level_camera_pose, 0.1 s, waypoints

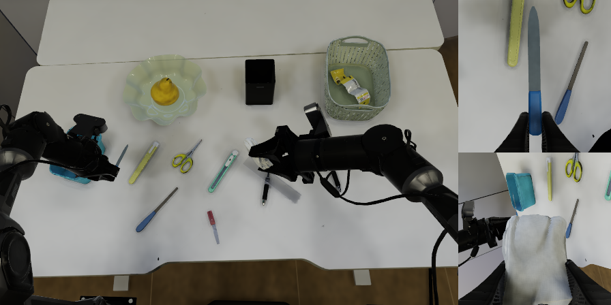R 31 655 281, -86 48 17, 42 85 -31, 37. L -297 757 293, 26 96 2, 91 -24 -35, 7. Camera 887, -4 91 41, 100 5 0
R508664320414548517542585469037 L426689323526596502591476465007

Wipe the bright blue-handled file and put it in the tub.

R510664321416550520543585469000 L414690329521598503592481466000
